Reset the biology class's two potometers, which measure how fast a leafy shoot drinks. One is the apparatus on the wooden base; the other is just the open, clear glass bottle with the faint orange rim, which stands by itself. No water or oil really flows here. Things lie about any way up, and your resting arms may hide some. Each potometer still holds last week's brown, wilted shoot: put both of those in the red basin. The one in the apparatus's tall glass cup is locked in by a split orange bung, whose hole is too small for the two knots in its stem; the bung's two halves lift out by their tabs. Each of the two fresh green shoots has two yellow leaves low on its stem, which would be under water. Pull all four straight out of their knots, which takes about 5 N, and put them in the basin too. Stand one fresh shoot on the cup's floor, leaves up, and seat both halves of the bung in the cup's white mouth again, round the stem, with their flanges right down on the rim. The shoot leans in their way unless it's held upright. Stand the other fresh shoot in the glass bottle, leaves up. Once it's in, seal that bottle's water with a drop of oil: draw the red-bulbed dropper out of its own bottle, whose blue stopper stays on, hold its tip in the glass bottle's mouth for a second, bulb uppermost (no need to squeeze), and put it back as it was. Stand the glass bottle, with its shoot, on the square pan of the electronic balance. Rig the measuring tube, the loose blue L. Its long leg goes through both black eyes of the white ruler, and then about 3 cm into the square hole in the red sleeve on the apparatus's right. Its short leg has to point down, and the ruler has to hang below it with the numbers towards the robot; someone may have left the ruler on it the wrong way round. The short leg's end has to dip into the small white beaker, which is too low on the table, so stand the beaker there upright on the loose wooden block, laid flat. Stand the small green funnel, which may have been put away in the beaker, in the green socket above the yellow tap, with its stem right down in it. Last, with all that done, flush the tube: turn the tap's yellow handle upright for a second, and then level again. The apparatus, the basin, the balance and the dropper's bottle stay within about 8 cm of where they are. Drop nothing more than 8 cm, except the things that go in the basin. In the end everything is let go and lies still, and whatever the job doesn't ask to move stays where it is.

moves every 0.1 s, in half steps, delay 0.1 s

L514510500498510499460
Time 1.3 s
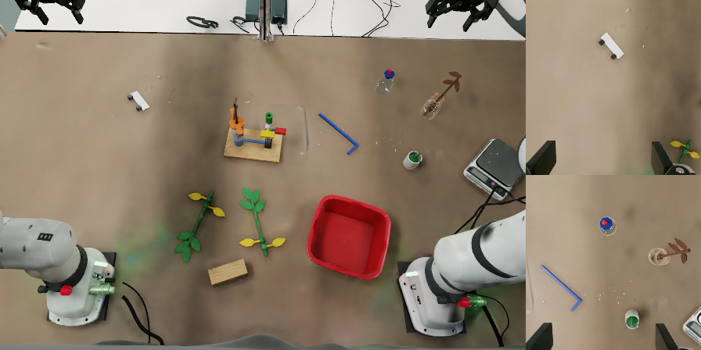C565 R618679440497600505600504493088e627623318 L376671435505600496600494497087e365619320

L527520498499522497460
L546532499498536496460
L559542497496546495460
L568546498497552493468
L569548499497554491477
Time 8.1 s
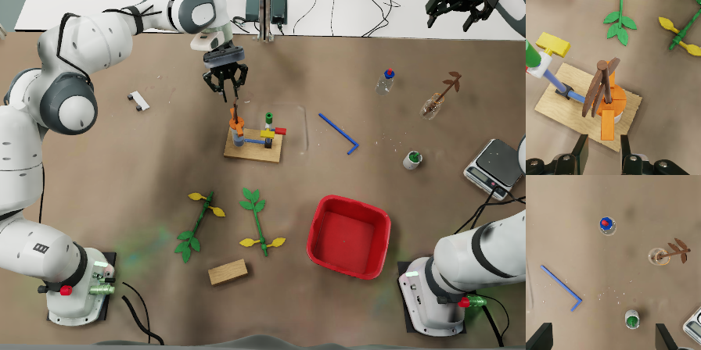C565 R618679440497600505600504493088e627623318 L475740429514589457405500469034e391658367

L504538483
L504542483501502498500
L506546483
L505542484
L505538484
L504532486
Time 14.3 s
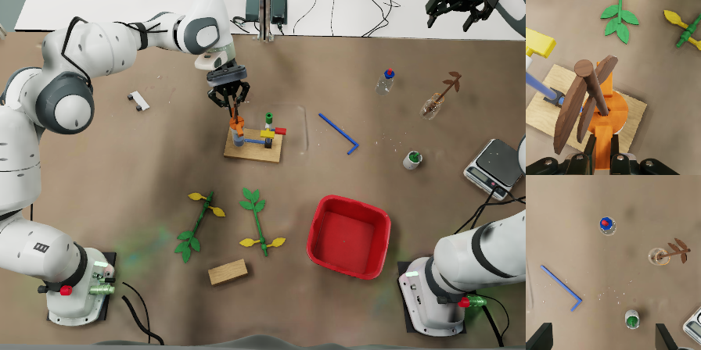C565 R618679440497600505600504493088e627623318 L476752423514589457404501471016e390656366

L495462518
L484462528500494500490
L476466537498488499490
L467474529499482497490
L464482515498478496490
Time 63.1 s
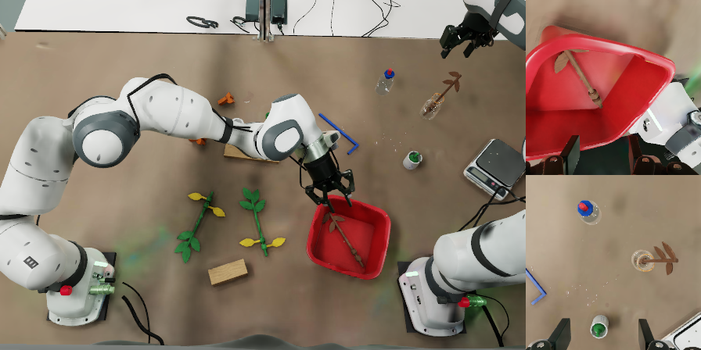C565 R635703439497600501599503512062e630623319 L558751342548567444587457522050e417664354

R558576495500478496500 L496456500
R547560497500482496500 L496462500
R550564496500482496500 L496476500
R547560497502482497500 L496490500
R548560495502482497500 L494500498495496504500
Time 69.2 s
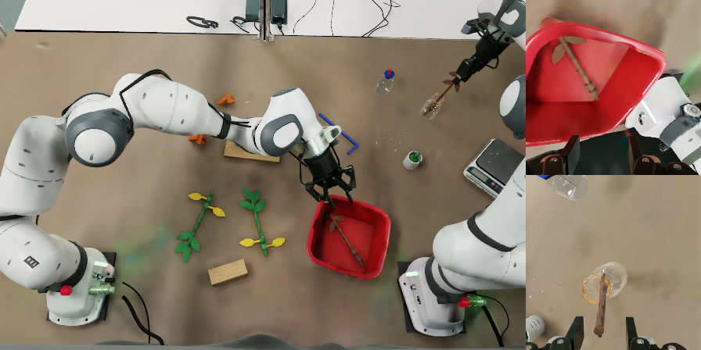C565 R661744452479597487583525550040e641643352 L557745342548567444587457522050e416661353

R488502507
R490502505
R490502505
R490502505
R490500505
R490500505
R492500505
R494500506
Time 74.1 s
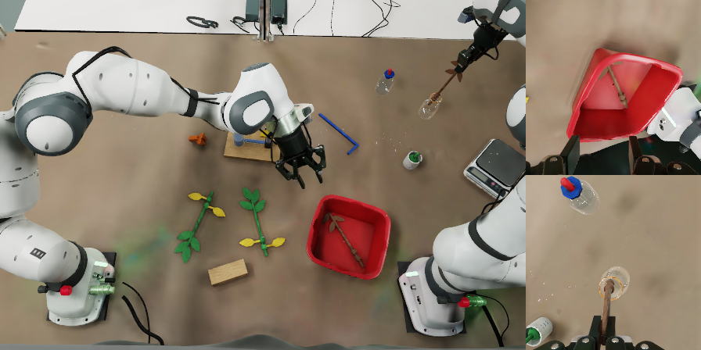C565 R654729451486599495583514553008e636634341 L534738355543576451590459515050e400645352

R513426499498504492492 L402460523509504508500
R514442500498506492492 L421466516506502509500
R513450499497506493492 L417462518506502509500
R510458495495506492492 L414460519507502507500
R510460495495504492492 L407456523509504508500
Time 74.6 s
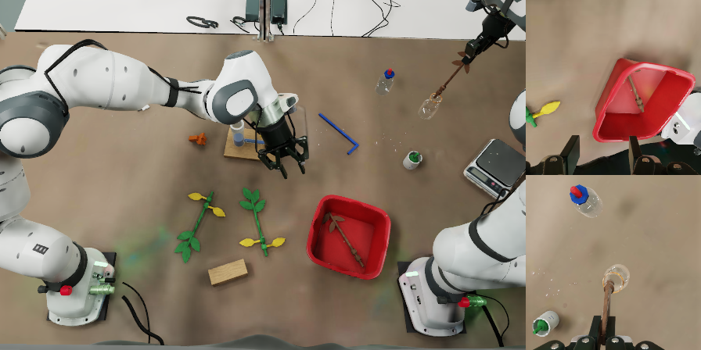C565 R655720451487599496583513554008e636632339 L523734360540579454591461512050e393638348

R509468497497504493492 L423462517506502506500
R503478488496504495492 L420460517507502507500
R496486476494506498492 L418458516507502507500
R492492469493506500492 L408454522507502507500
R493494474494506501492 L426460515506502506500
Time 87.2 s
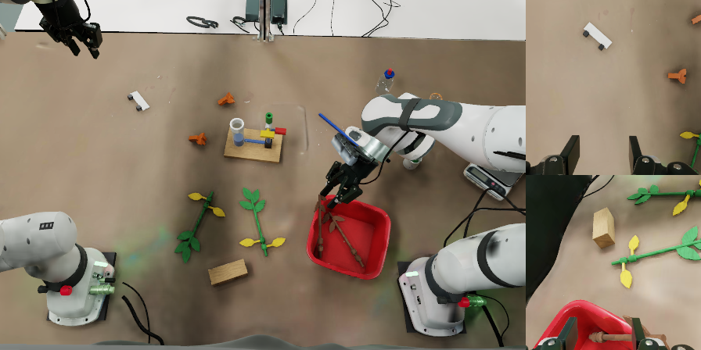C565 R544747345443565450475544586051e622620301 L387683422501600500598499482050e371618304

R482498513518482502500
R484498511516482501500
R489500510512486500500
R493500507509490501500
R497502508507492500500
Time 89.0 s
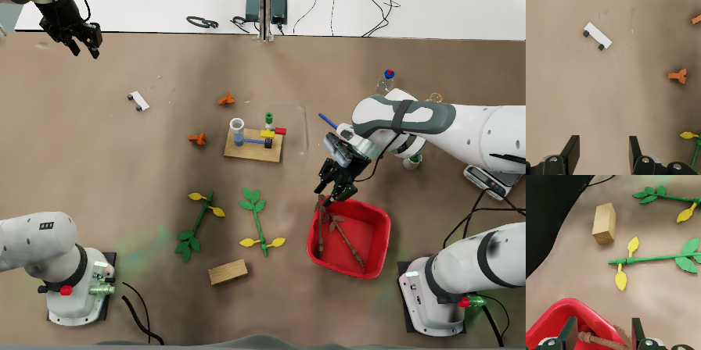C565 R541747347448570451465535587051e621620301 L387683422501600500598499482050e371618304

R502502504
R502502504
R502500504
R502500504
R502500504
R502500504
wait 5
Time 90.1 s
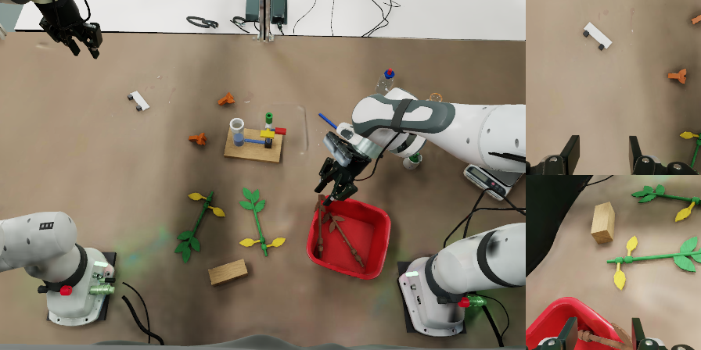C565 R541747347448570452466535587051e620620302 L387683422501600500598499482050e371618304

R484498502511486502500
R468496506521474501500
R453494510528464504500
R442494513531460503500
R439496513531456503500
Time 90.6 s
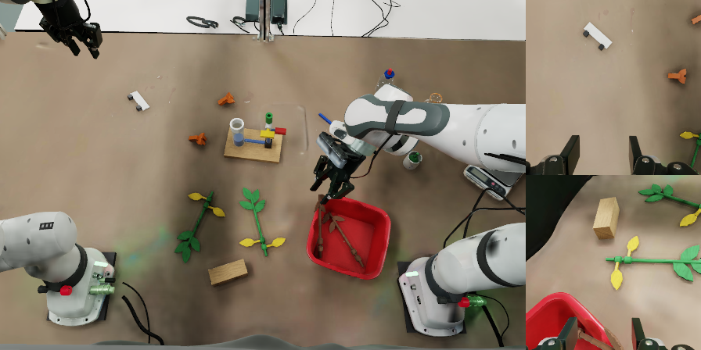C565 R537746349453574452454526585051e619621302 L387683422501600500598499482050e371618304

R439498513529456502500
R439498513528456504500
R438498515527454503500
R438498515524454503500
R437498517524452503500
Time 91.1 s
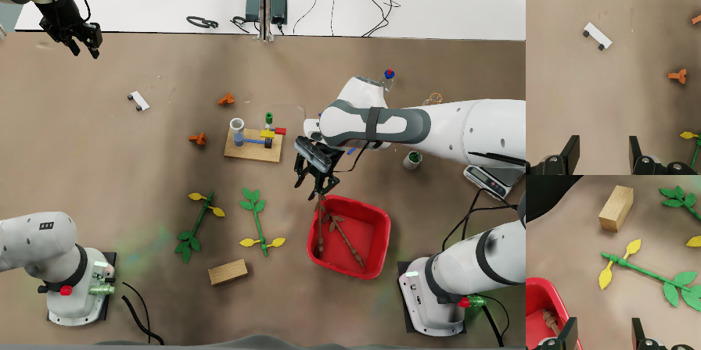C565 R528745351466583456431510571051e616621306 L387683422501600500598499482050e371618304

R434500517522452502500
R434500517522452502500
R433500516519452503500
R434498514518450502500
R434498514516450501500
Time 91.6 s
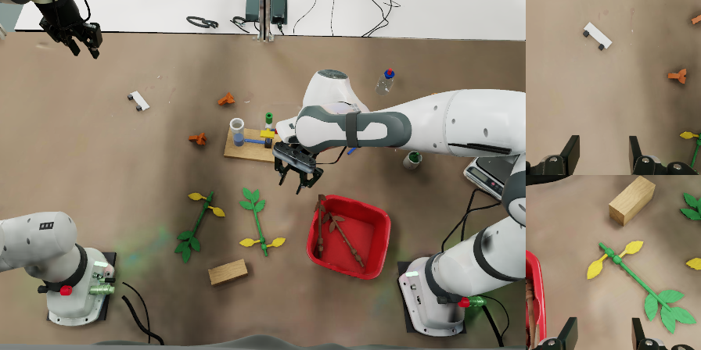C565 R519744354478589460413501550051e611623313 L387683422501600500598499482050e371618304

R432498513514450500500
R434496510510448499500
R435496508508448498500
R437494509508448495500
R440496509508450495500
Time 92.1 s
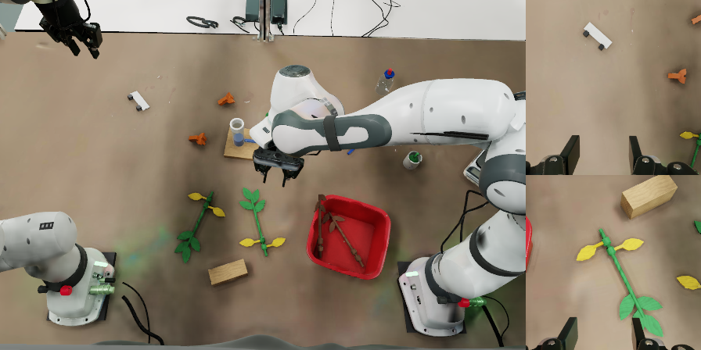C565 R508743358490594466402496519051e605627321 L387683422501600500598499482050e371618304

R453496503503462495500
R458498502500466496500
R466498502500470496500
R467496500500472496500
R471496498500476496500
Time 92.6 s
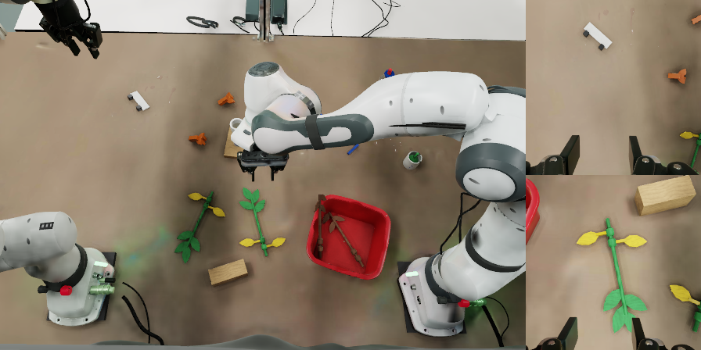C565 R499743361500596471400497491051e598632328 L387683422501600500598499482050e371618304

R478498493500482496500
R481498493500484496500
R482498491500484496500
R481496493500482496500
R479496491500480496500
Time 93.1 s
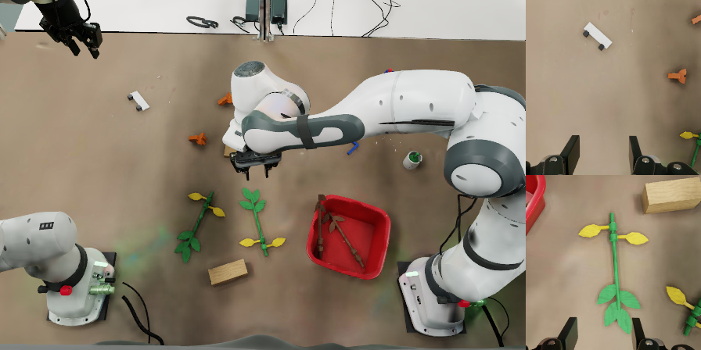C565 R495742362504596473402499480051e594635331 L387683422501600500598499482050e371618304

R485498490499486497500
R490498489499492497500
R495500490498494496500
R499498487
R499498487
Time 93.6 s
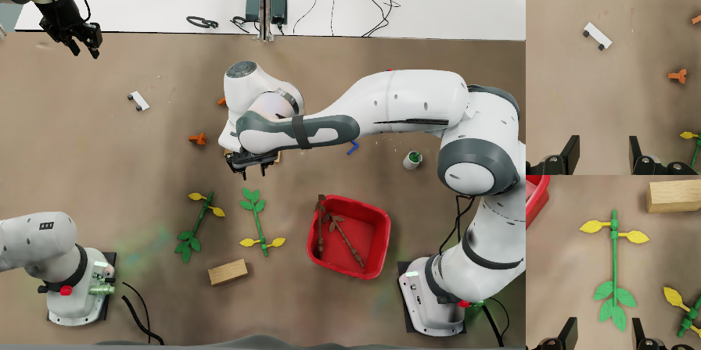C565 R493742363506596474403499474051e592637332 L387683422501600500598499482050e371618304

R499498487
R500498486
R500498486
R500500486
R500500486
R500500486
R500498486
R500498486
R499498487
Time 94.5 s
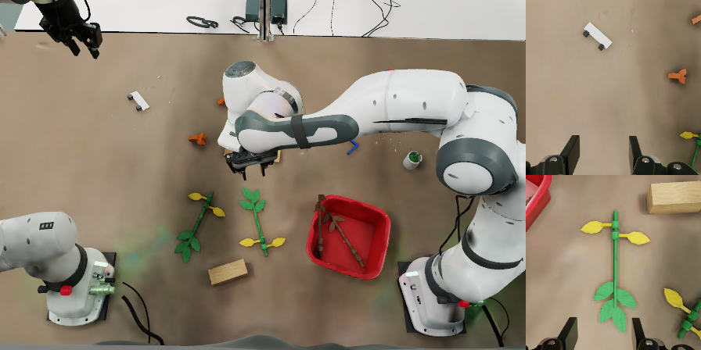C565 R493742362506596474404499474051e592637333 L387683422501600500598499482050e371618304

R499498490
R500500493
R500500496
hold
hold
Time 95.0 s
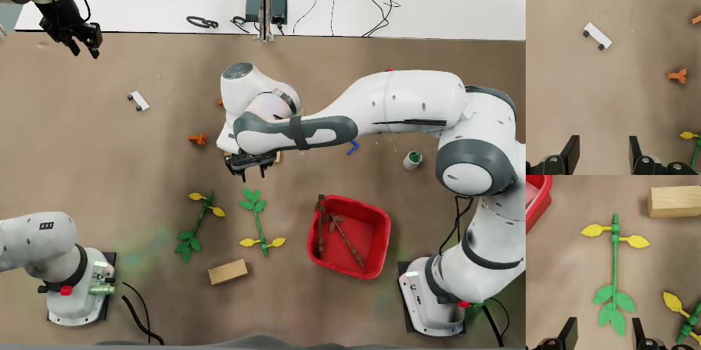C565 R493742361507596473404500473051e592637332 L387683422501600500598499482050e371618304

hold
hold
hold
R500528488500502500477
R501556479500502500477
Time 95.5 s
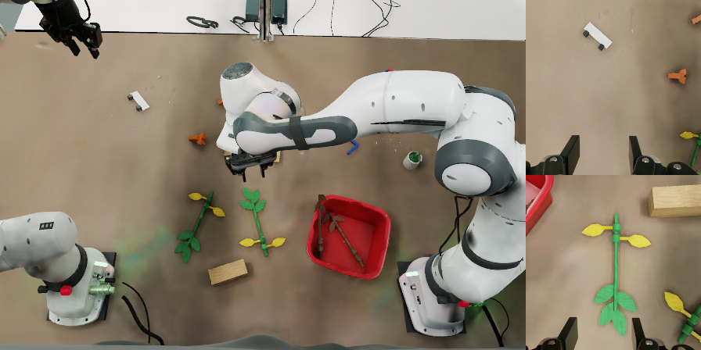C565 R493742361508596473404501473049e591638333 L387683422501600500598499482050e371618304

R500558481502502501481
R502576478502504501491
R502584478503504502500
R503590476503506502500
R506594473505506503500
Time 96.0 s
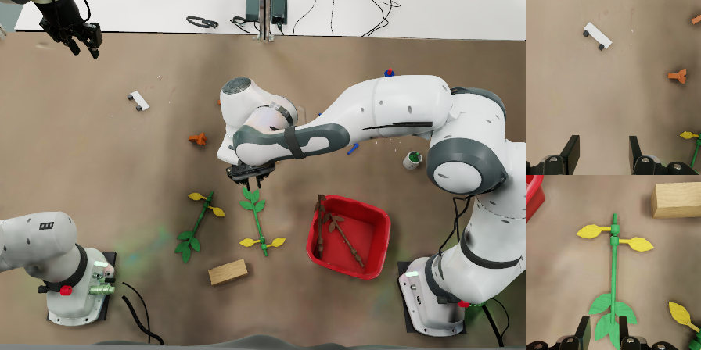C565 R493753357509595472404501472028e589640334 L387683422501600500598499482050e371618304

R504596472505506503500
R506594473506506502500
R506594473506506502500
R506588473504506500500
R505578477503506502500
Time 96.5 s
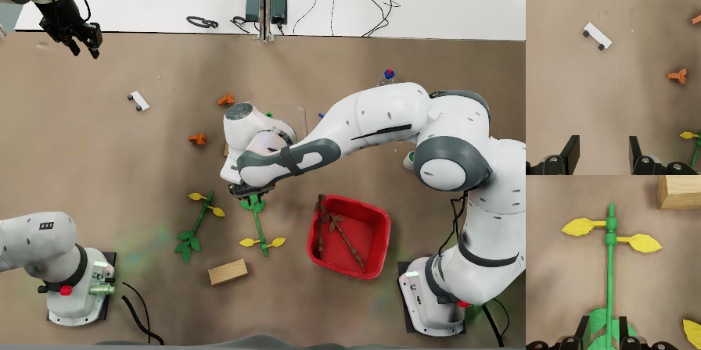C565 R493771352509596472404501472028e585644337 L387683422501600500598499482050e371618304

R504558483503506502500
R503546488505506503500
R502538489505506503500
R505532489505506503500
R505530489505506503500
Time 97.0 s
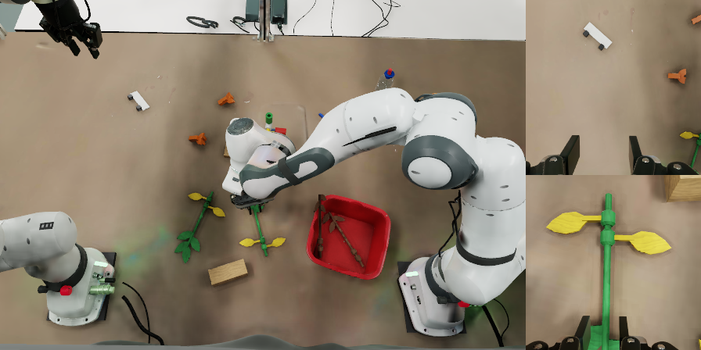C565 R494781349509596472404501473028e582649339 L387683422501600500598499482050e371618304

R505522492505506503500
R504520493505506503500
R504518493506504502500
R503516495506504502500
R503516492503504502500
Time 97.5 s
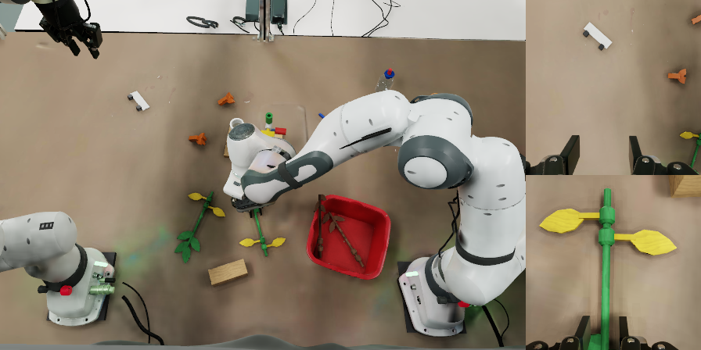C565 R494785348508596472404500473028e581650340 L387683422501600500598499482050e371618304

R503518492503506502500
R503516495503506502500
R502512497505506503500
R502506497505506503500
R502502497505504503500
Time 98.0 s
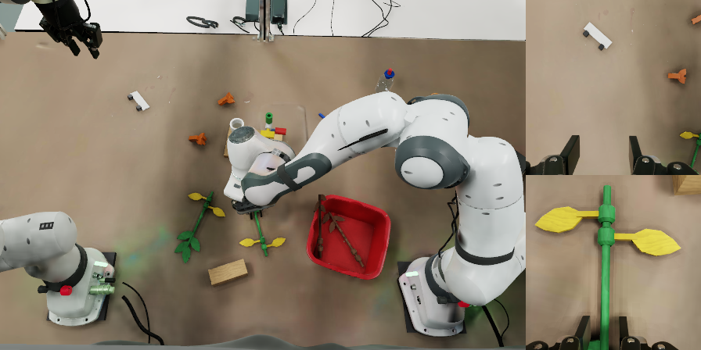C565 R494788348509596472404501473028e580651340 L387683422501600500598499482050e371618304

R502502497505504503500
R502502497505504503500
R502502497505504503500
R504502498503506502500
R504502498503506502500
R504500498
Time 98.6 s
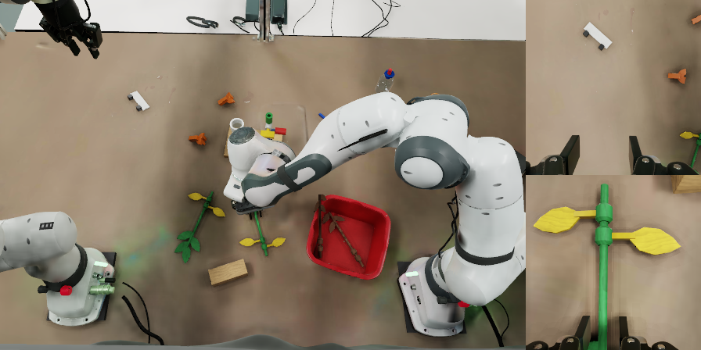C565 R494788348508596472404501473028e580651340 L387683422501600500598499482050e371618304

R504498498
R504498498
R504498498
R504498498
R504498498503504502472
R506498499503502502472
R508498498502500501476
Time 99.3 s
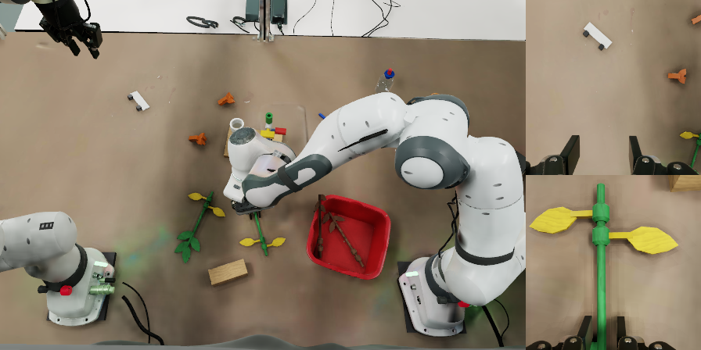C565 R493788348507596473403500475020e580651340 L387683422501600500598499482050e371618304

R509494497502500501485
R509494497502500501493
R509494497502500501493
R509494497501500498493
R508494498
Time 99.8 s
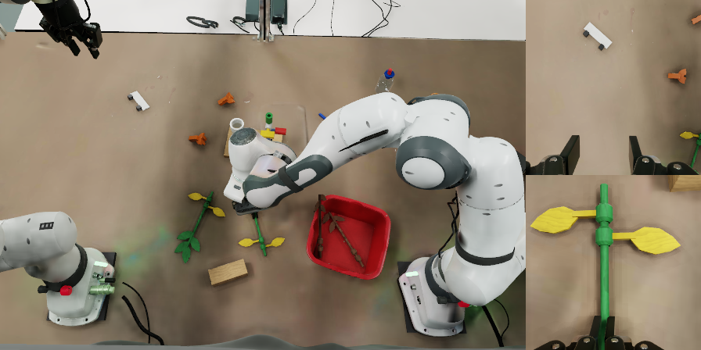C565 R493788347507596473403500475007e580651340 L387683422501600500598499482050e371618304

R508494498
R508494498
R508494498
R508494498
R508494498
R508494498
R506494499
R504496500
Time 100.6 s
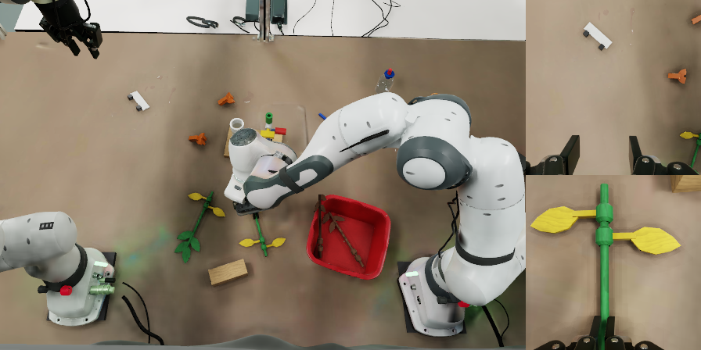C565 R494788347507596474403500475007e581650340 L387683422501600500598499482050e371618304

R502496501
hold
hold
hold
R500480500 L523514486497506493486
R500464500 L547526471494514487486
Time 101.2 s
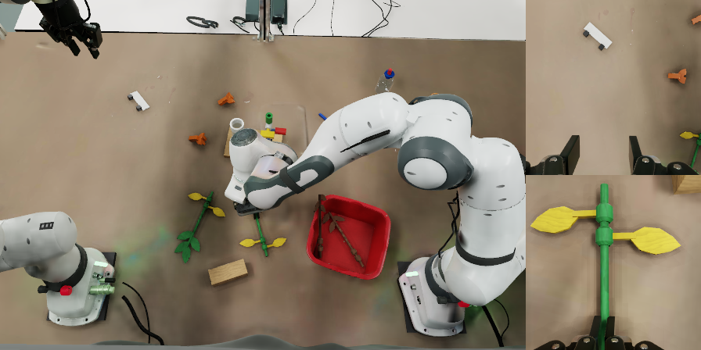C565 R494787347507596474403501474007e581650339 L387683422501600500598499482050e371618304

R500464500 L547526471494514487489
R503450499500502500493 L561532461493518481500
R505440496502504501493 L570534454492520478500
R509432494 L580538449491522473500
R522420495507510500493 L583538444492522471500
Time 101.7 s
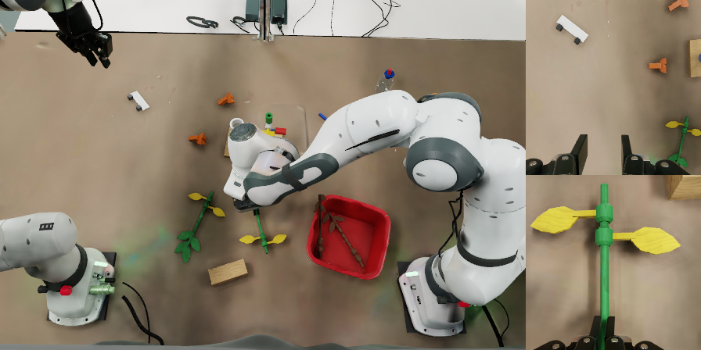C565 R494780348508597476403502475007e584645337 L396688417508599494596490475035e372618303

R534412496514514497493 L582538443494522472500
R544408495517518496493 L579538444494522472500
R538428493514514497493 L559526457498518477500
R544428495517516496493 L559526457498518477500
R547428497519518496493 L564528453497518475500
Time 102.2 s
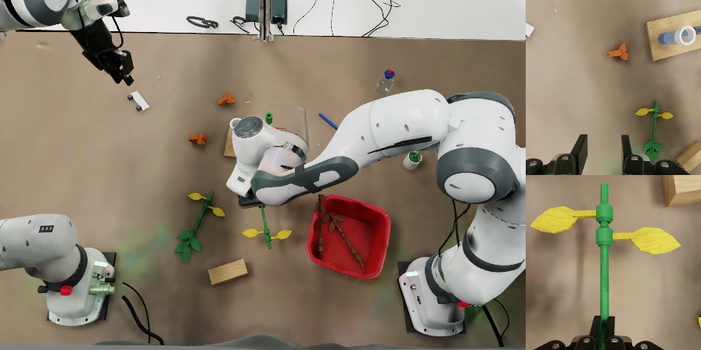C565 R499765349508599485402505483007e591636328 L410695409521597486590476465035e372618302

R550422499524520496493 L574532448497520472500
R539438499520514499493 L556524457499516476500
R542438498522514500493 L559526457499516476500
R545440500524516499493 L562526455498516473500
R550434504527518498493 L574530448499518468500
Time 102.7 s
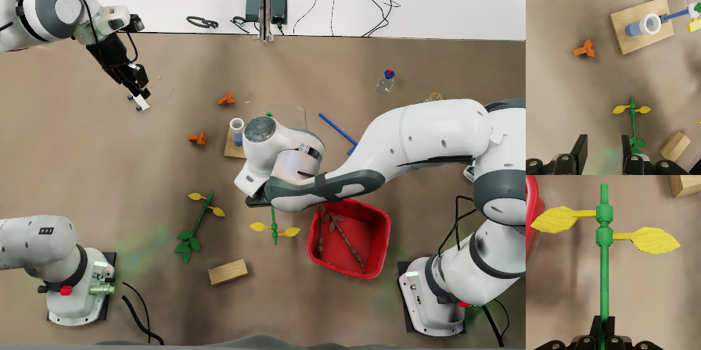C565 R507753350509600497401509495007e600628317 L421701402531593480582463457035e372618301

R538450500520514499493 L556522457501514477500
R538450500522514500493 L558524459501514477500
R539450502523516501493 L564526456501514472500
R546448503527518503493 L575530450501516469500
R533458500519512503493 L556524460501514477500
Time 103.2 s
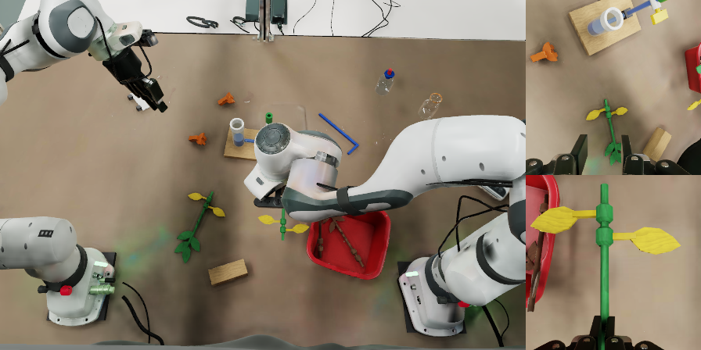C565 R515744352511599511401510507007e608623306 L433707395542587475572451451035e372618301

R536460499522512502493 L558526459502514475500
R538462500524514503493 L566526459501514472500
R541462503528518504493 L577532454500516467500
R529470500521512504493 L559526464499512476500
R530472498522512507493 L562530463500512474500
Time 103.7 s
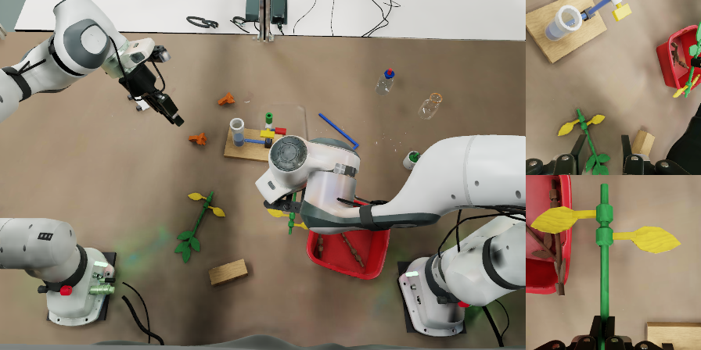C565 R523738353512597523402508518007e615621297 L443711388551581470561442446035e372618301

R533474500523514508493 L569530463501512472500
R537474502528516508493 L580534456502514468500
R523480501522510507493 L562528463501512477500
R519482500519508507493 L563528465500512474500
R515484503518508509493 L569528463501512472500
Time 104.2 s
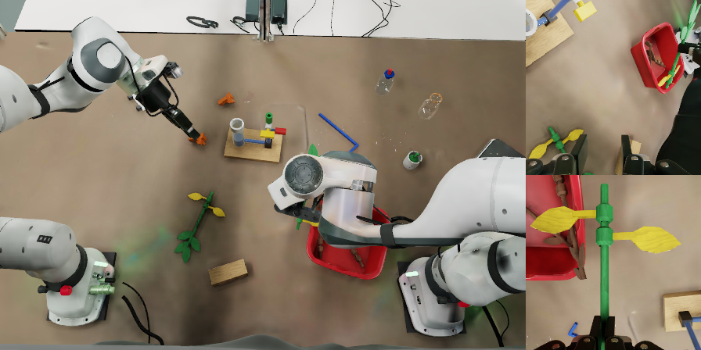C565 R532734354514592537404503529007e623621288 L455718381560572465546433442035e372618304

R516486505520510510493 L579534458502512468500
R506490502515506510493 L560528465502510475500
R496492500509502508493 L563530465502510475500
R486494500505498508493 L569530463501510472500
R480496501501496506493 L579534458502510468500
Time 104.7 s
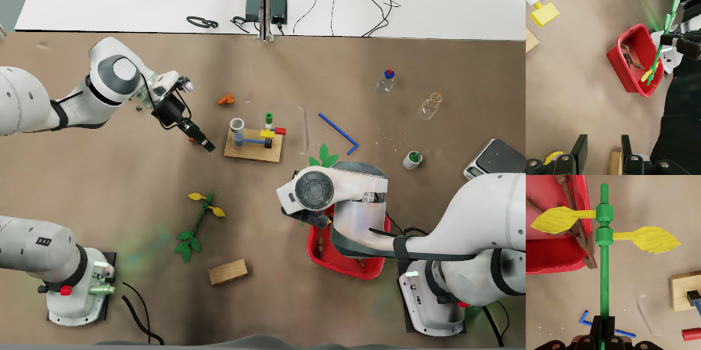C565 R537732354515589544406499535007e627621282 L466723374568562460531427439035e373618310

R477496502501496506493 L560528465502508475500
R477498502501496506493 L562532466502506475500
R477498502501496506493 L568530465504506472500
R478498500500496504493 L576534459503508469500
R477498499498496506493 L559530467503506476500
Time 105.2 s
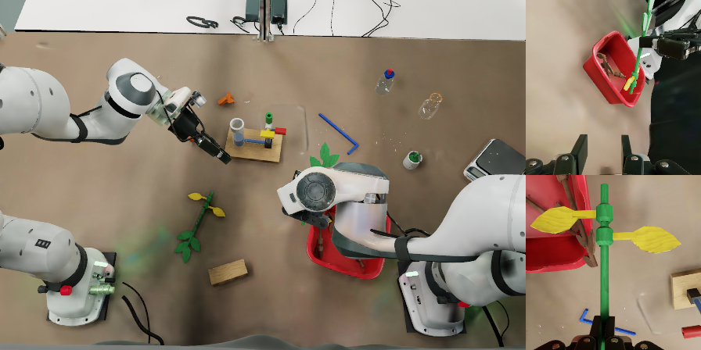C565 R538732354515588545406498535007e627622281 L476727368574552457517424437035e375619316

R477498499498496506493 L562532466503506476500
R477498499498496506493 L569532466504506472500
R478498500498496506493 L580534461504506467500
R478498500498496506493 L565528473503504476500
R481498500 L569530473503504476500
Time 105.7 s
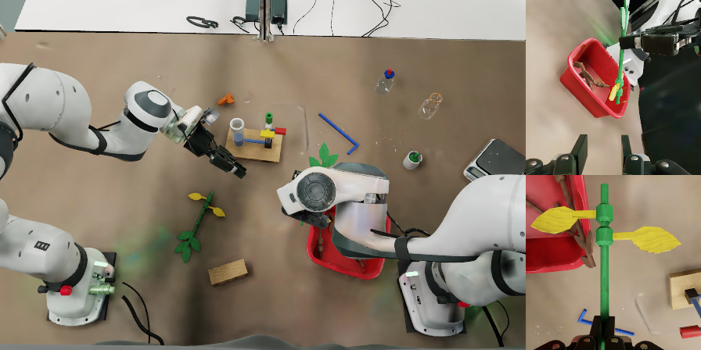C565 R537732354514588545406497535007e627622281 L487733360579540454501424435035e379622325

R484498499 L574530474504504472500
R486498500 L585534467504504467500
R486498500 L567530477503504476500
R486500500 L571532474501502479500
R486500500 L578530474502500482500
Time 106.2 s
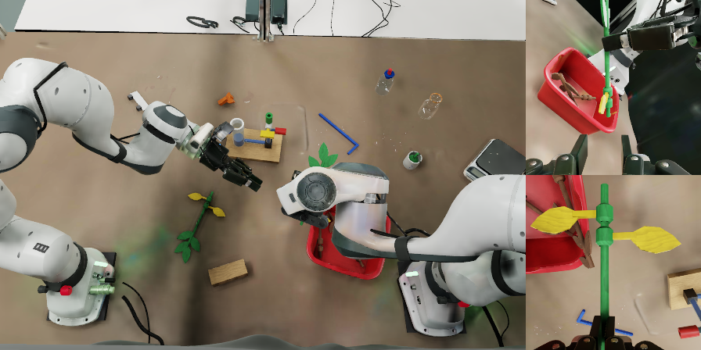C565 R537732354514588545406497535007e627622281 L498738353583528451487426434035e384627336

R486500500 L573524475503500485500
R486500500 L576524470501500491500
R486500500 L575524472
R488500500 L560518481
R491500499 L554518482
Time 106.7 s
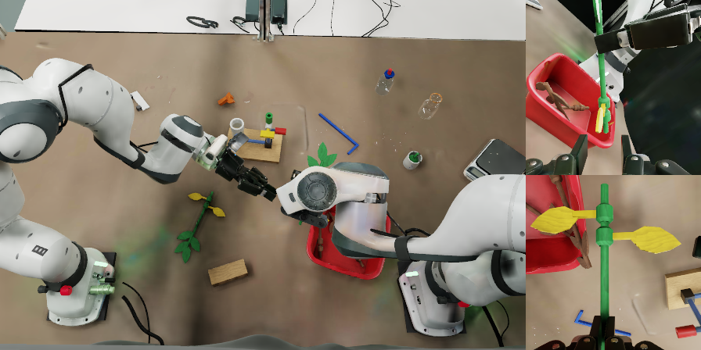C565 R536732354512588545406496534007e627622281 L510742347584522450480427434035e389633344

R494500498 L550516485
R495500497 L547516485
R497500498 L538514489
R497500498 L533514490
L529512492
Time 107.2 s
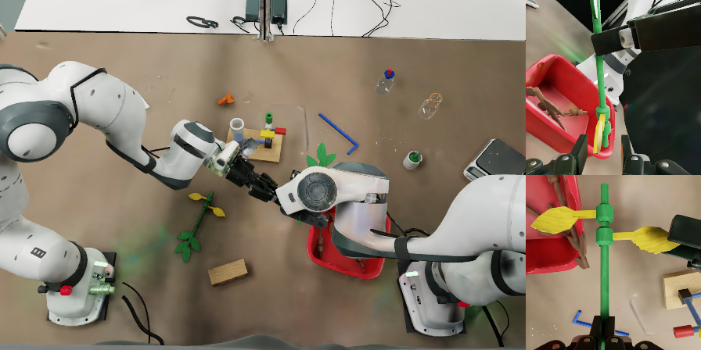C565 R535732354512588545406495534007e627622281 L516744344584522450479427434035e393636345

L529512492
L529512492
L530512491
L530514491
L527512491
